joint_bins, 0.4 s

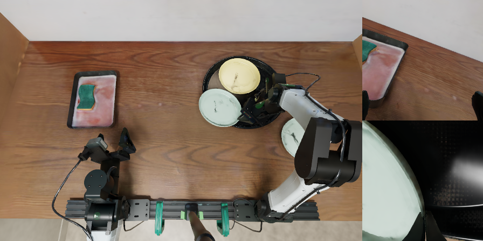R joints -4 112 70 -49 -28 28, 346 -202 39, 4 45 -89, -54 -74 -40, 2. L joints -1 0 0 -8 -5 -19, 241 266 160, 99 9 -14, 13 -94 31, 92. Camera 63 35 789, 34 1 -94, 1 -100 0

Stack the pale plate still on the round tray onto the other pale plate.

129 123 146 106 129 129 0 128 128 128 128 128 128 255
